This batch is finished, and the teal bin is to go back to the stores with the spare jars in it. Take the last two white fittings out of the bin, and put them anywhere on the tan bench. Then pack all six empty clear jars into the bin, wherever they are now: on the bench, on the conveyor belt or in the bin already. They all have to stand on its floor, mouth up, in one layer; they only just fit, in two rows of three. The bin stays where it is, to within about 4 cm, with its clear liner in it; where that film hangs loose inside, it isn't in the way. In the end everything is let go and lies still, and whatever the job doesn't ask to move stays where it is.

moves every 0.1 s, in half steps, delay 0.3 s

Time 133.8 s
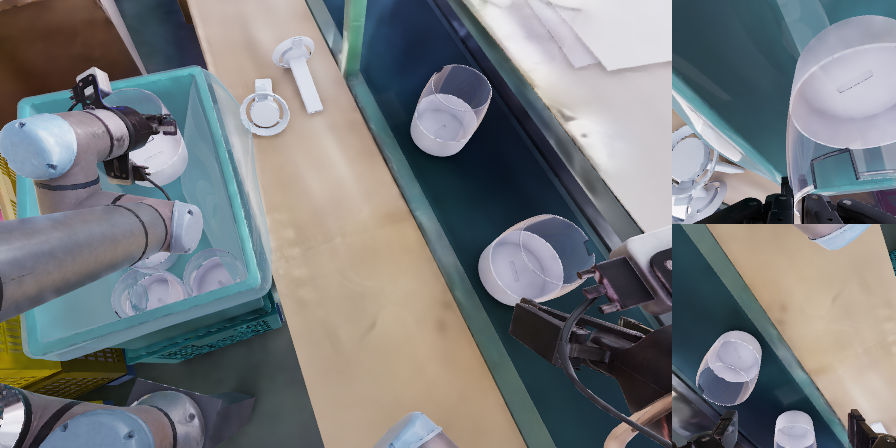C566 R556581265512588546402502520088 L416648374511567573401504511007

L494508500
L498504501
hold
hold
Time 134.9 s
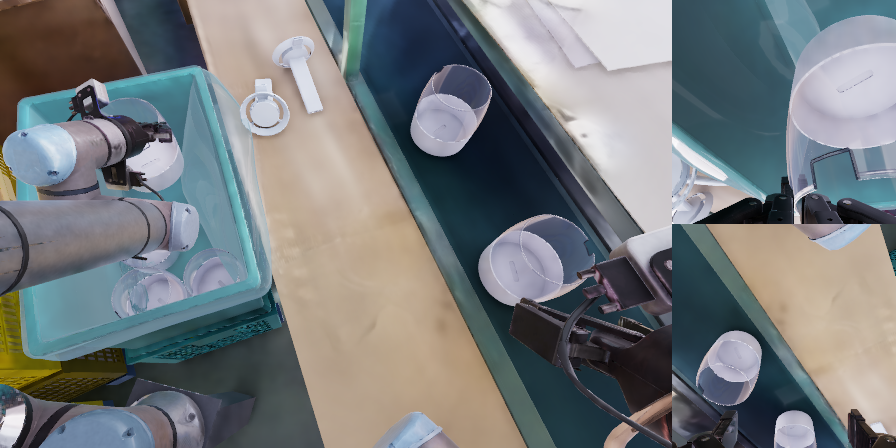C566 R556581265512588546402502520088 L412654375510568573401504510007

L388682579505472496493
L370716569505468496493
L395676547506476498493
L392690529506474498493
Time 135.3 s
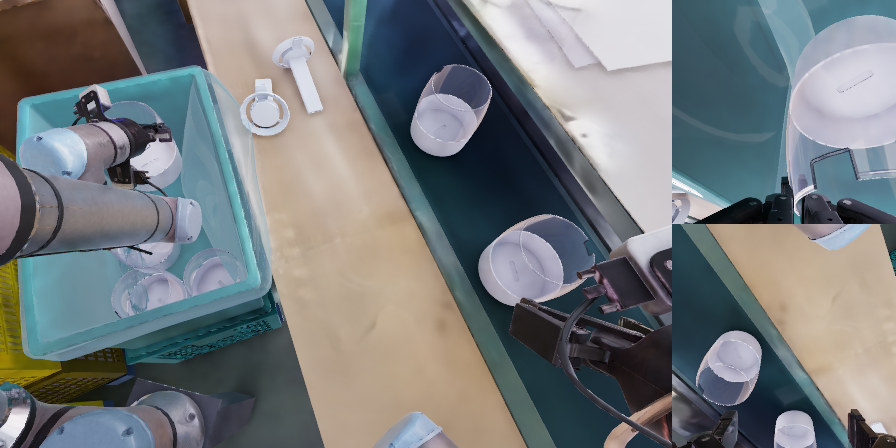C566 R556581265512588546402502520088 L405664382507567574400505504007

L393694511506474498493
L393700496506474498493
L401688483503476497493
L423650479503482497493
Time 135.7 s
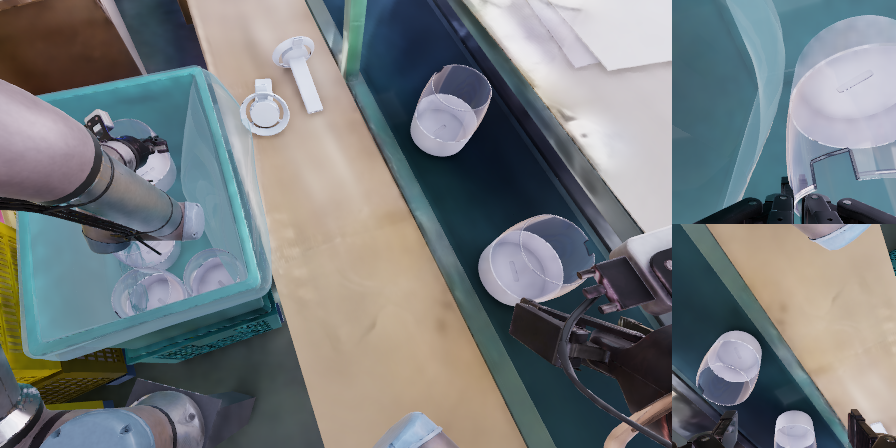C566 R556581265512588546402502520088 L392687389499565576400506493007

L449602482501488498493
L469560486502492499493
L483532492
L491516496
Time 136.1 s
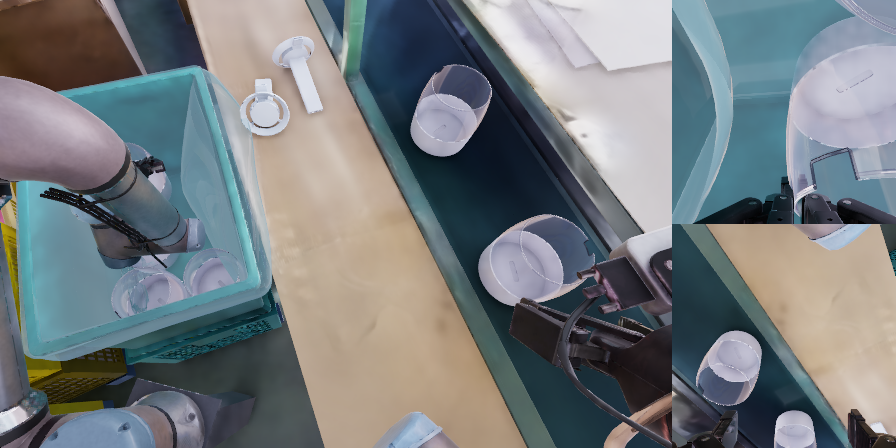C566 R556581265512588546402502520088 L380709388492564576402507484007

L495508497
L498504499
hold
hold
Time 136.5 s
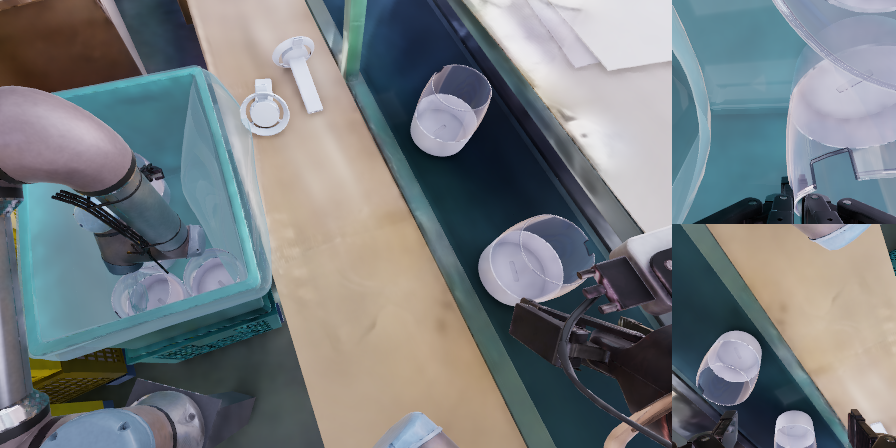C566 R556581265512588546402502520088 L377715387490563577402507481007

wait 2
L500502500
L500504500
L500506500
L500508500
L500508500
L502506499
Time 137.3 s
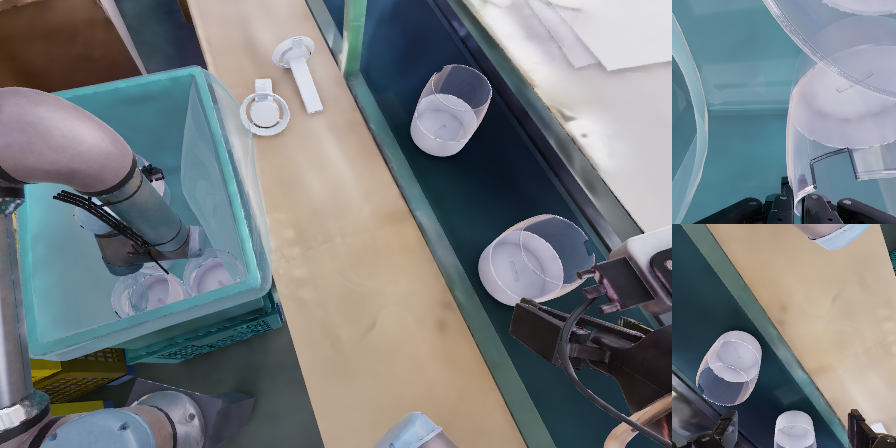C566 R556581265512588546402502520088 L377715387490563577402507481007

L502506499
L502504499
L501504502
L501504502
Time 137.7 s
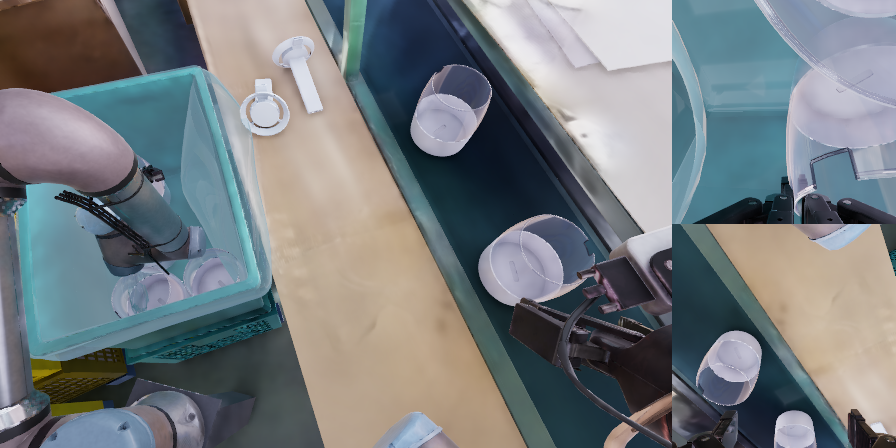C566 R556581265512588546402502520088 L377716387490563577402507481007

hold
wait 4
L502500499498502501525
L502500499498502501525
L502500499498502501525
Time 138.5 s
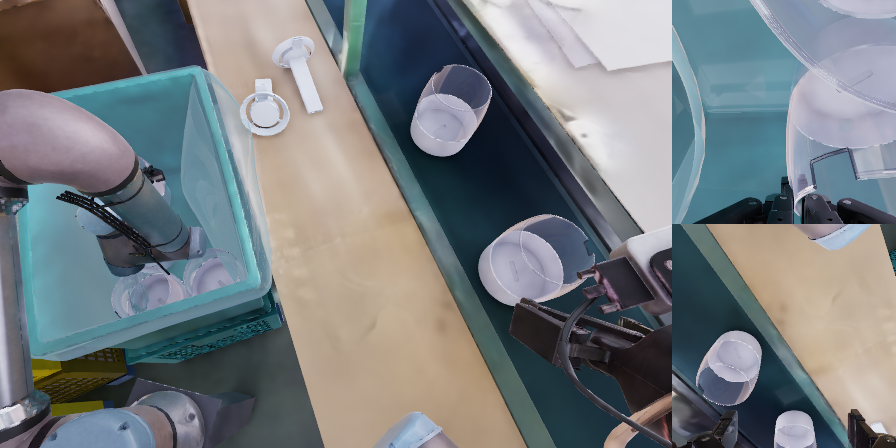C566 R556581265512588546402502520088 L377717387490563577402507481007

L500498500500500500525
L500472500500500500515
L500446500
L515406500499504498500
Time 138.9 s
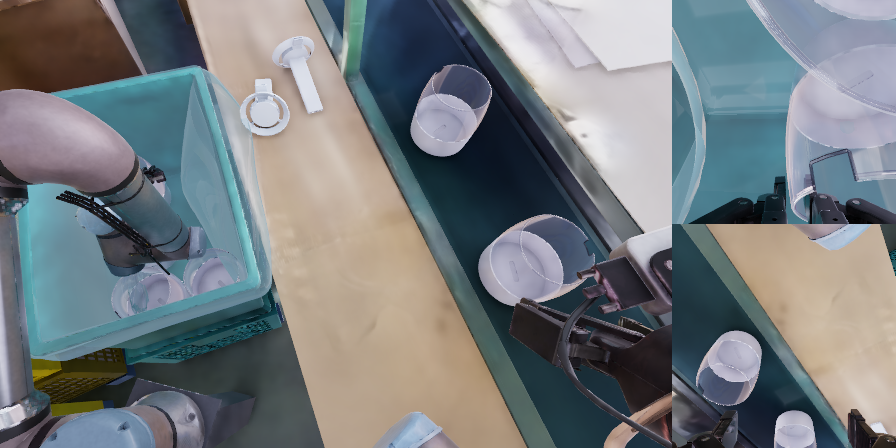C566 R556581265512588546402502520088 L377717387490564576402507482017

L527374500498508499500
L555354503498514499500
L580342504495522497500
L570378503496518499500
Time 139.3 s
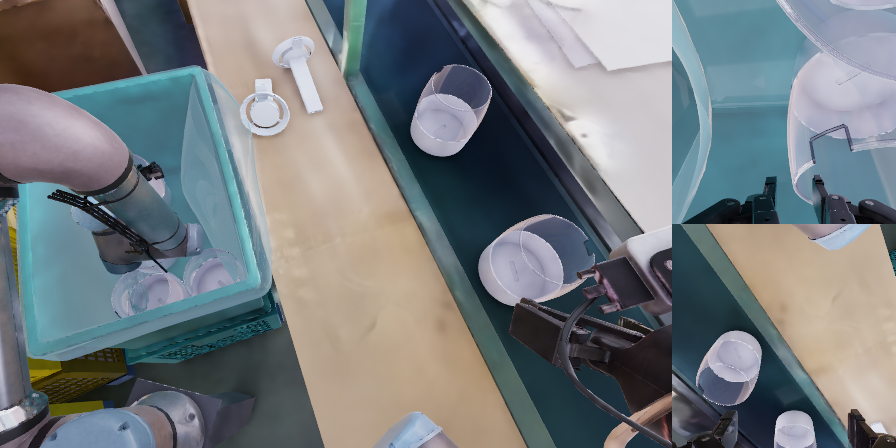C566 R556581265512588546402502520088 L377711387491564576402507482032

L586380502495524497500
L597382503493526498500
L614372504493530498500
L626364505491534498500
